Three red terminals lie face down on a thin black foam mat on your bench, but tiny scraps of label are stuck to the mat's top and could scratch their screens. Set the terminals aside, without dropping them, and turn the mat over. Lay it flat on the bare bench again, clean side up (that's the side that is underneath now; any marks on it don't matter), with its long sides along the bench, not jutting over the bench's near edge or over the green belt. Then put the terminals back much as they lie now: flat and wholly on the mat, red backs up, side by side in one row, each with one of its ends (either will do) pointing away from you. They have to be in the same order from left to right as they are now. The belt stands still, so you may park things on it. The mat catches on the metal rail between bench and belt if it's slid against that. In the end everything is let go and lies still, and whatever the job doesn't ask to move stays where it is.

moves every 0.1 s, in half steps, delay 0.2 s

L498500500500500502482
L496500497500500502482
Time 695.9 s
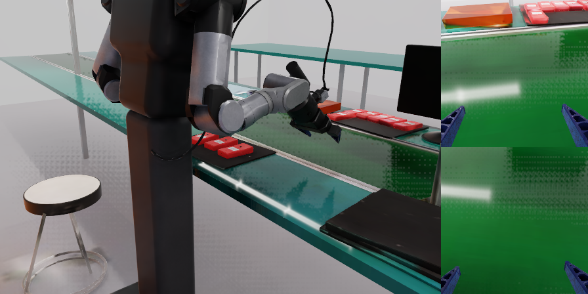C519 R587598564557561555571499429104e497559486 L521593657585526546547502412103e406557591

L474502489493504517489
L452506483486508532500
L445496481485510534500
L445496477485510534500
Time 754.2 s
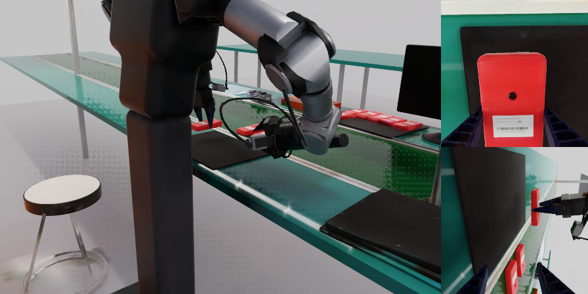C519 R527593552445535576479406528050e540522456 L486605627518598513558500418061e422518652

L477528471e485530483
L484522479e487526485
L489516482
L492512488
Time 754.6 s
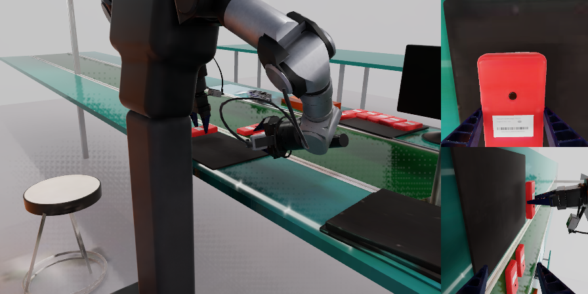C519 R527593552445535576479406528050e540522456 L483609622518598513557500418061e421522649

L495512493
L500512498
L500514500
L500514500
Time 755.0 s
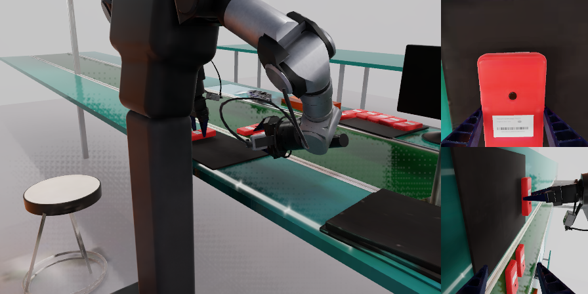C519 R527593552445535576479406528050e540522456 L481612619518598513557500418061e420525648

L500514500
L502508500
hold
hold
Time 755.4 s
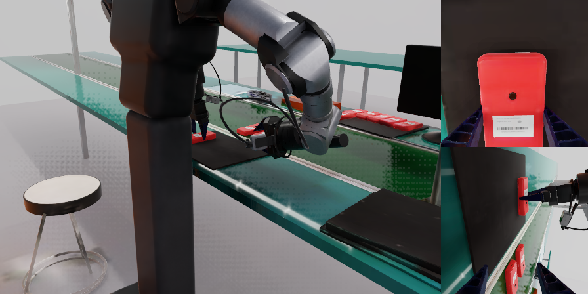C519 R527593552445535576479406528050e540522456 L481615619518598513558500418061e419526647

hold
hold
L502500500500500498525
L502498498500500498525
L502464500500498500521
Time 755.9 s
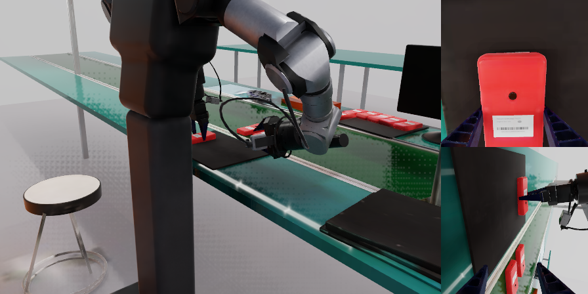C519 R527593552445535576479406528050e540522456 L481615619518597513558500418062e420526647

L504428503500498502505
L534440523
L556470535
L565486545
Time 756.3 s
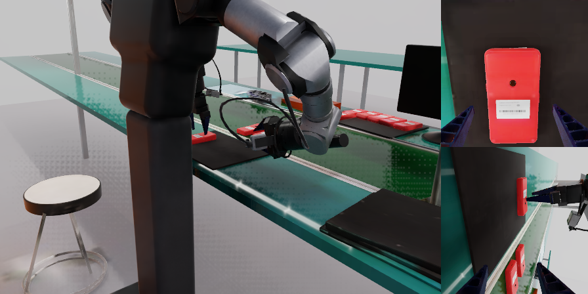C519 R527593552445535576479406528050e540522456 L482607620517598512558500419084e421523649

L541490528
L541498528500500498500
L551504532
L565500545
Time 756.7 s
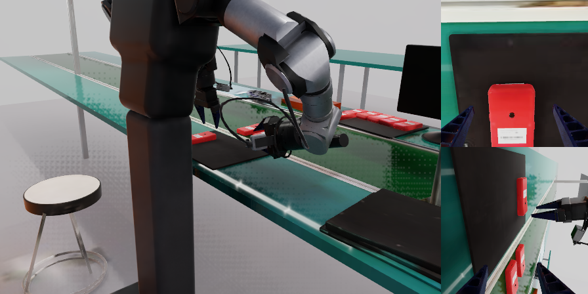C519 R527593552445535576479406528050e540522456 L492604626518598512558500418085e427522650

L545500531e525512495
L547500531e526514493
L552504537
L563502545502500498500
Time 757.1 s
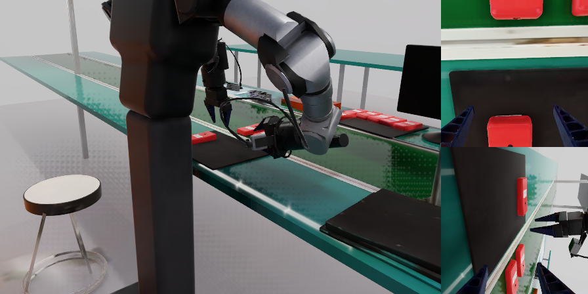C519 R527593552445535576479406528050e540522456 L502605632519598512557499418085e433523650

L547500531
L545500529
L554502535
L561500542
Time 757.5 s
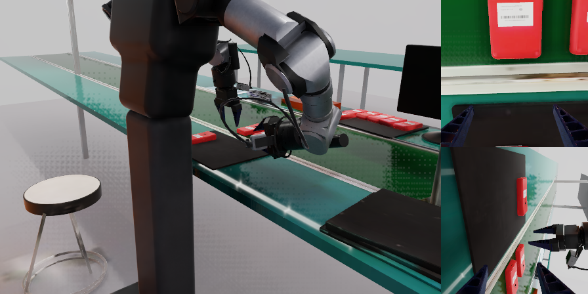C519 R527593552445535576479406528050e540522456 L512606639519597513556500417085e440524648

L545500533
L537500528
L534502523
L533500521
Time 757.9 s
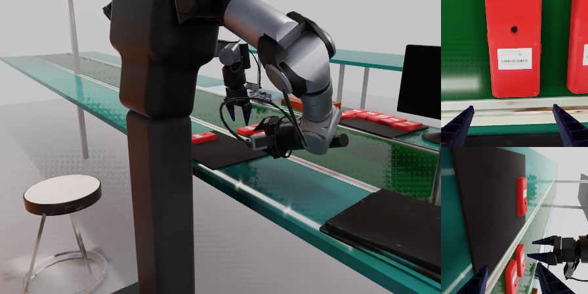C519 R527593552445535576479406528050e540522456 L522607645519597513556500417085e448524647

L527498517
L522498514
L518498512
L515498509
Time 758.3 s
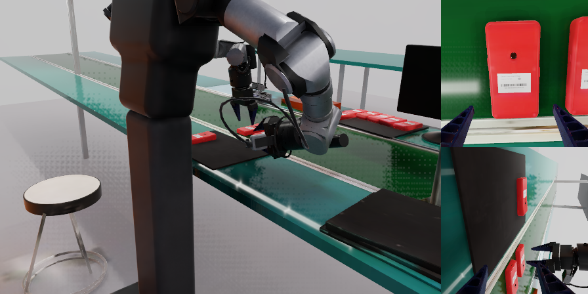C519 R527593552445535576479406528050e540522456 L528607649519597513556500417085e454524645

L515498509
L515498509
L515498509
L511498506
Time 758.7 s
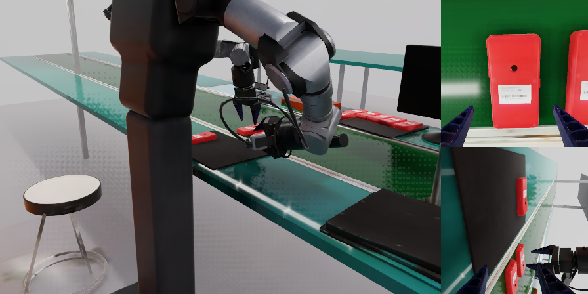C519 R527593552445535576479406528050e540522456 L531607651519597513556500417085e456524644

L506498503
L504498501
L504498501
L502496500
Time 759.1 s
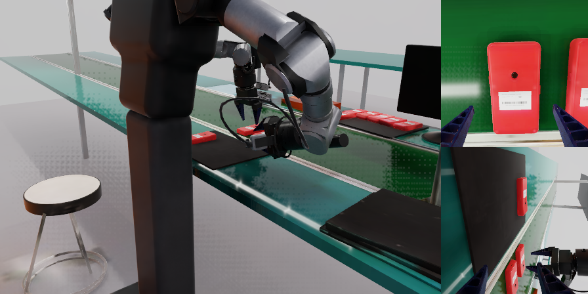C519 R527593552445535576479406528050e540522456 L532608652519597513557500418085e458524643

L502496500
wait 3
L504504501
L504510501
L504514499
L502514500
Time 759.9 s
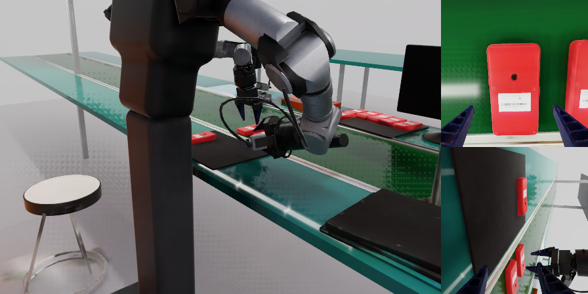C519 R527593552445535576479406528050e540522456 L533608652519597513557500418085e458524643

L502516502
L502518502
L500512500
L500512500
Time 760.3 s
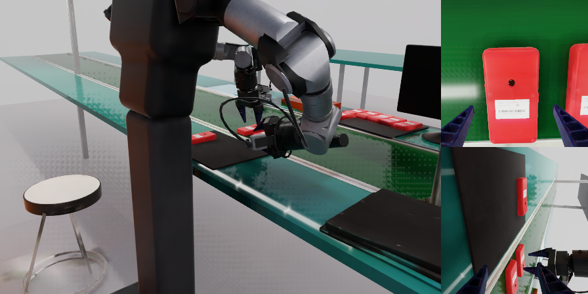C519 R527593552445535576479406528050e540522456 L534610652519597513557499418085e460525642

L502516502
L500518502
L500516502
L500516502
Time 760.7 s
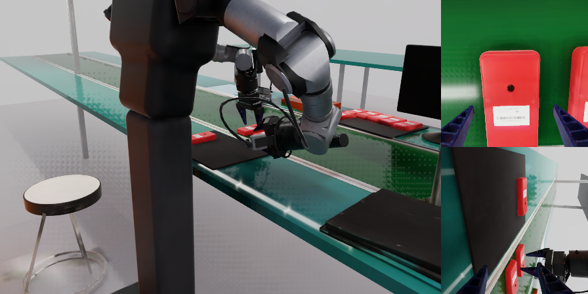C519 R527593552445535576479406528050e540522456 L534613652519597513557499418085e461525640

L500518502
L500514502
L498508500
L498504500
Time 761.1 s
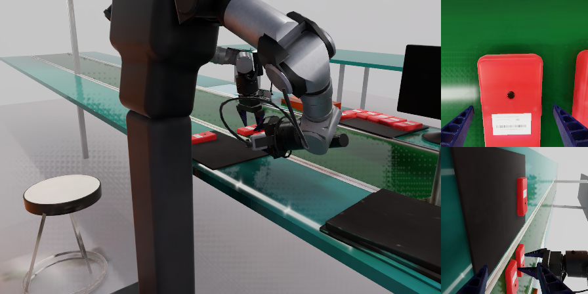C519 R527593552445535576479406528050e540522456 L535615653519597513557499418085e462526639

hold
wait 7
L500500500500498502460
L500500500500498502460
L500498500500500500460
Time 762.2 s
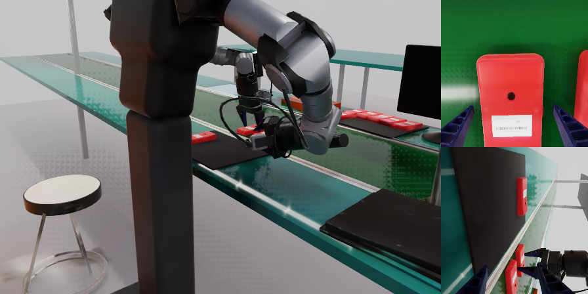C519 R527593552445535576479406528050e540522456 L535616653519597513557500418079e462527639

L500498498500500500460
L500496500500500500460
L502498500500500500460
L498466498
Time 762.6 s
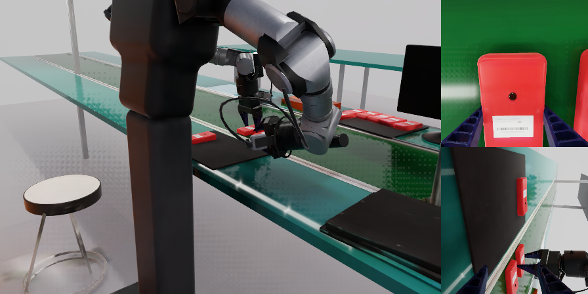C519 R527593552445535576479406528050e540522456 L535616653518597513557500418061e462526639

L495434493
L487438473
L475460450
L464478444
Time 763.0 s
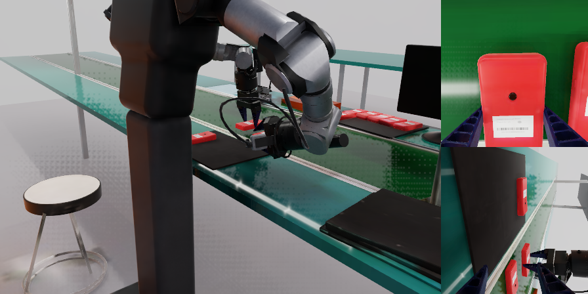C519 R527593552445535576479406528050e540522456 L533609651518598513558501418061e460525641

L462486446
L460494441
L457496439
L473496462
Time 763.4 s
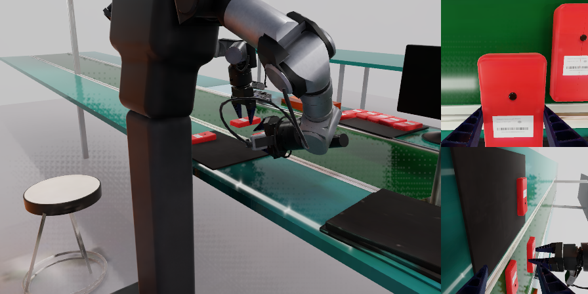C519 R527593552445535576479406528050e540522456 L526605641518597513558500418061e453525645

L473496462e480516496
L462496454502498500490e476520495
L457496437
L475496459
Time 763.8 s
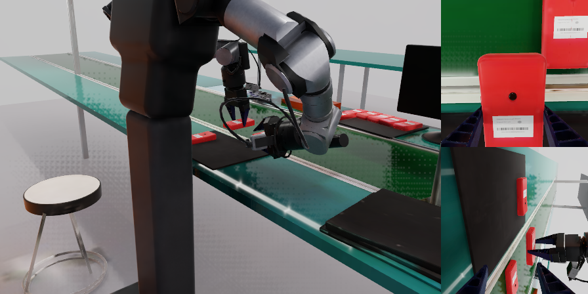C519 R527593552445535576479406528050e540522456 L519605631518597514558501418061e448527645

L473496462
L464496454
L455498438
L471498460
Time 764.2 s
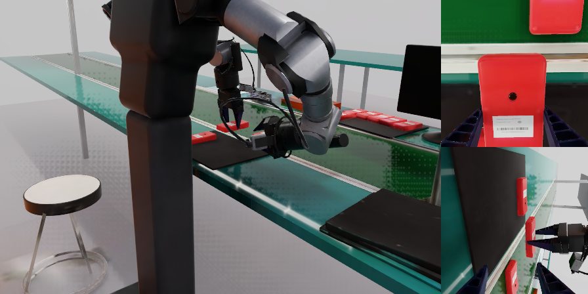C519 R527593552445535576479406528050e540522456 L512604622518597514558501419061e445530644

L471496460
L464496452500498498490
L455498436
L471496460e506498499
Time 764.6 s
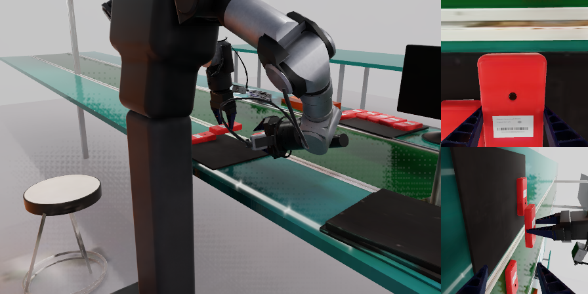C519 R527593552445535576479406528050e540522456 L505604613518597514559501419061e443532643

L479512472e508496502
L484522479
L479526472
L484520477
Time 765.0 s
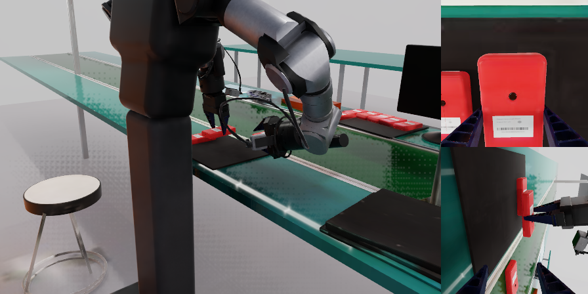C519 R527593552445535576479406528050e540522456 L499606605518597514559500419061e443534642

L487516481
L490512486e510498500
L496512491e514492503
L502510500
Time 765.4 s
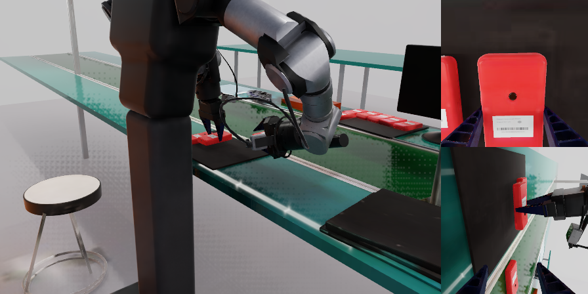C519 R527593552445535576479406528050e540522456 L496610600518597513559500419061e442536640

L504512503
L502512502
L500514500
L500510500
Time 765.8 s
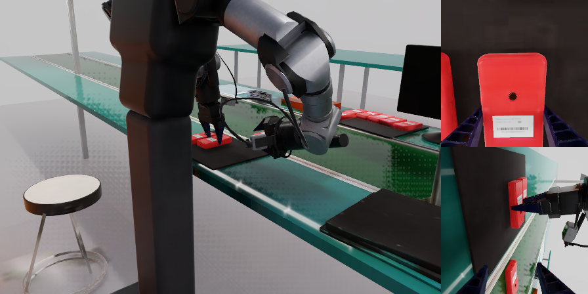C519 R527593552445535576479406528050e540522456 L496613599518597513558500419061e443536640

hold
hold
hold
hold
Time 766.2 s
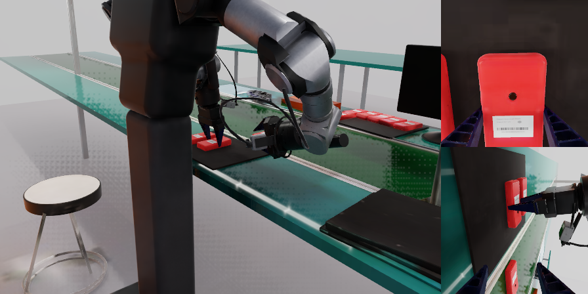C519 R527593552445535576479406528050e540522456 L496614599518597513559500419061e443536640

L502498500500500500525
L502498500500500500525
L504464503500500500522
L505430505500498500505
L537444521
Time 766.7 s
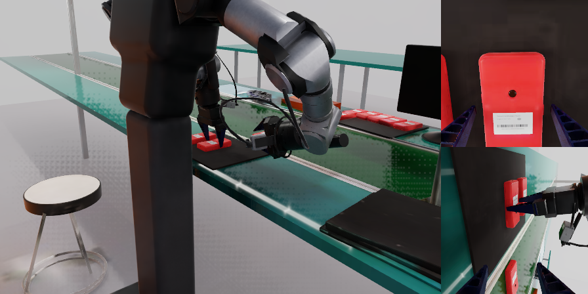C519 R527593552445535576479406528050e540522456 L495613599518598513558500419082e443536640

L556474535
L565486543502500500500e536466513
L542492526e529472510
L541498528
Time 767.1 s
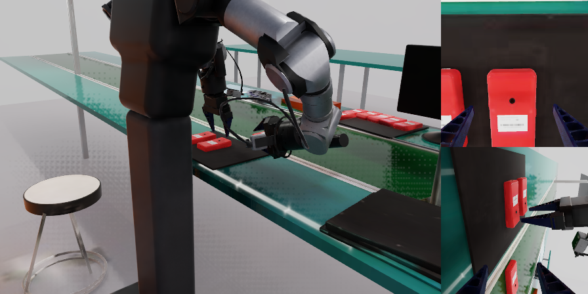C519 R527593552445535576479406528050e540522456 L502605603518598513558500419085e447532642

L547506533
L565502543
L547500531
L547500531
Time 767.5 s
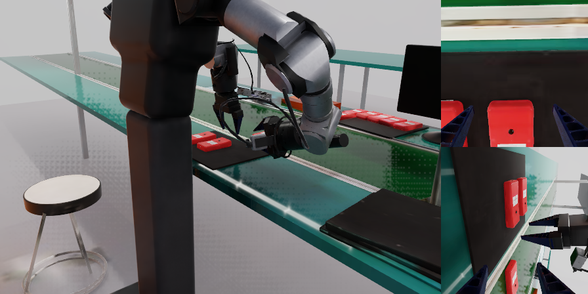C519 R527593552445535576479406528050e540522456 L512605610517598513558501418085e453528643

L554502535
L565500543500500498500
L545500531
L545502531
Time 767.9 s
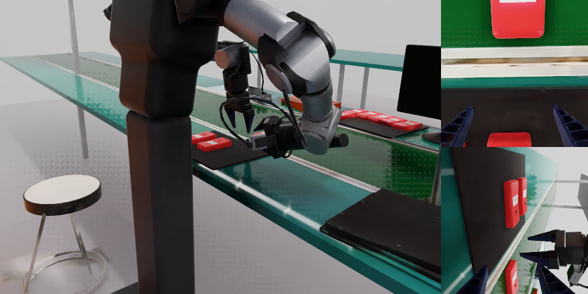C519 R527593552445535576479406528050e540522456 L522606616518598513557501418085e458526642

L554504535
L561500542
L545500531
L538500526
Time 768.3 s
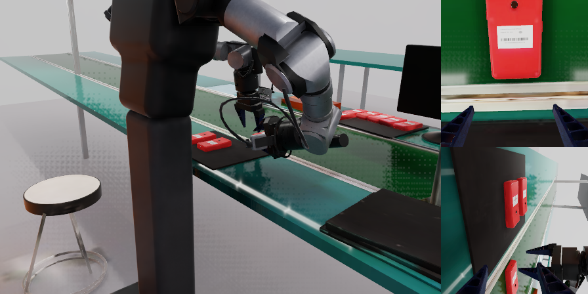C519 R527593552445535576479406528050e540522456 L533607623518598513557500418085e463525639

L536500523
L534498523
L527498517
L520498514
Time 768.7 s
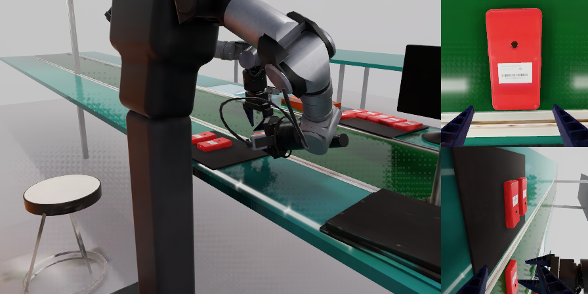C519 R527593552445535576479406528050e540522456 L540607628518597513557501418085e469524636

L518498512e511504488
L517498509e511504488
L511502508
L510500510
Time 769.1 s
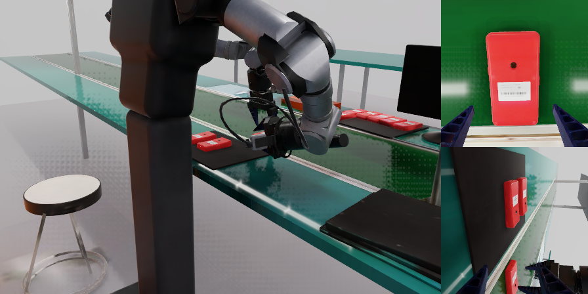C519 R527593552445535576479406528050e540522456 L545607630519597513557500418085e472523634

L515498507
L511498504
L506498503
L504496501
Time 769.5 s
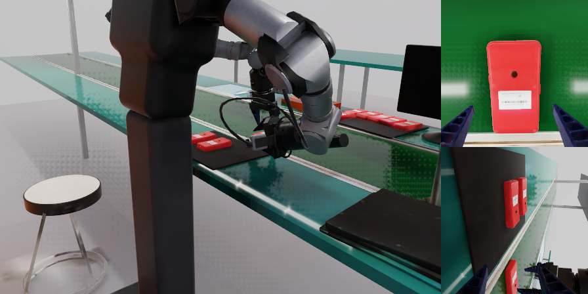C519 R527593552445535576479406528050e540522456 L547608632518597513557501418085e474523632

L504496499
L502496498
hold
hold
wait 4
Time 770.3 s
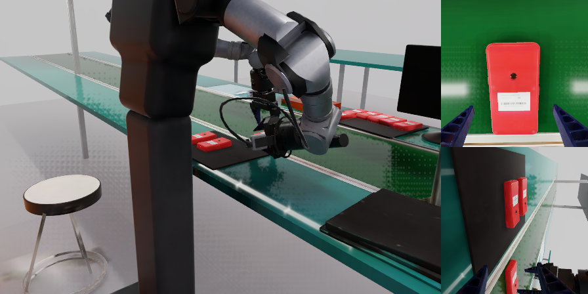C519 R527593552445535576479406528050e540522456 L547608632518597513557500418085e474523632

hold
L502506502
L504512503
L504516501
L504516501
L502516502
L502518502
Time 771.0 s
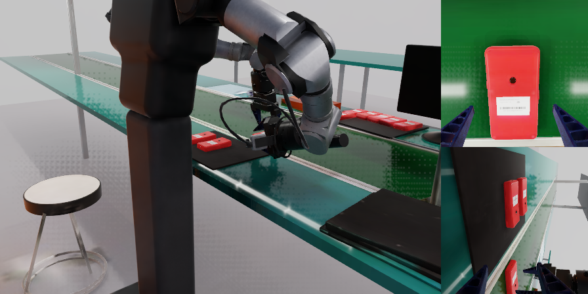C519 R527593552445535576479406528050e540522456 L548609632518597513558500418085e475524631

L500512500
L500512500
L500516502
L500520502
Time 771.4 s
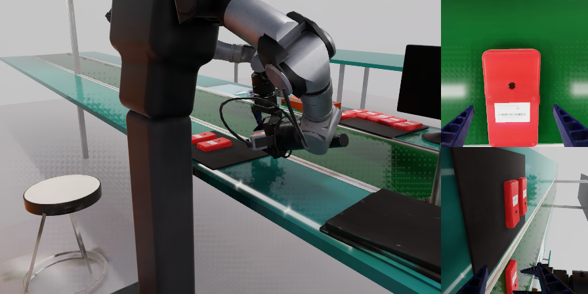C519 R527593552445535576479406528050e540522456 L549611632518597513558500418085e476524629

L500520502
L500518502
L500518502
L500514502
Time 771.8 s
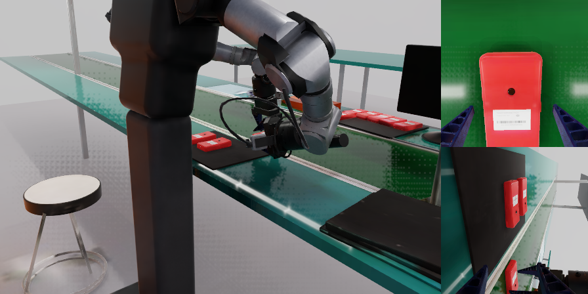C519 R527593552445535576479406528050e540522456 L549614633519597513558500418085e477525627

L498508502
L498504502
L498504500
L498504500
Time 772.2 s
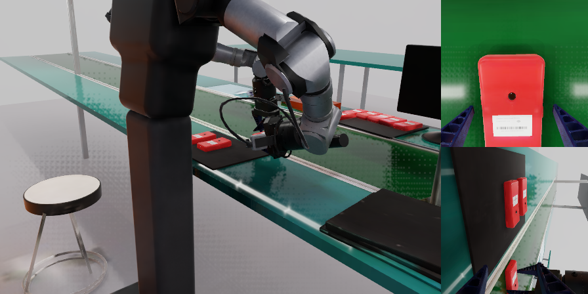C519 R527593552445535576479406528050e540522456 L550616633518597513558500419085e477526626

hold
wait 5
L500500500500500500460
L500500500498500500460
L500500500498500500460
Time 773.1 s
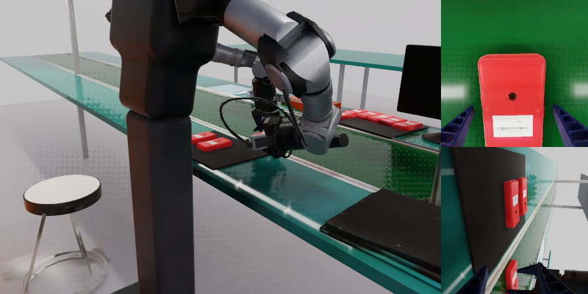C519 R527593552445535576479406528050e540522456 L549616633518597513558500418078e477526626

L500500500500500500460
L500500500500498500460
L500500500500498500460
L497468495
